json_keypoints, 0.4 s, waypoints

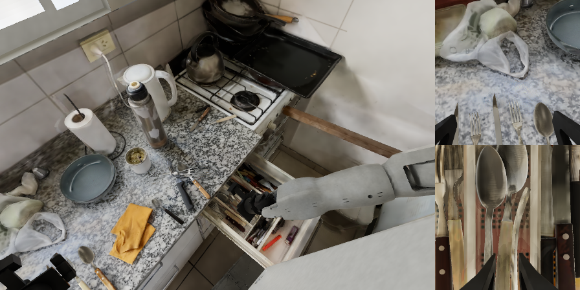R 311 -246 -123, 40 5 -91, 14 -99 1, 22. L 490 300 157, 79 9 -60, 1 -99 -14, 89. Base. Head -43 58. Camera 184 0 745, 40 -36 -84, -68 -73 0
{"right": {"points": [262.4, -252.0, -12.8, 307.8, -225.6, -122.7, 313.5, -267.0, -122.3]}, "left": {"points": [395.4, 289.2, 229.6, 490.8, 246.4, 149.3, 490.2, 354.2, 165.0]}, "base": [0.0, 0.0, 0.000], "head": [-0.757, 1.004]}

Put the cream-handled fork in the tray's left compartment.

{"right": {"points": [261.5, -250.0, -10.4, 306.8, -222.4, -120.1, 312.6, -264.8, -120.1]}, "left": {"points": [395.5, 289.2, 229.5, 490.8, 246.5, 149.2, 490.2, 354.2, 164.9]}}
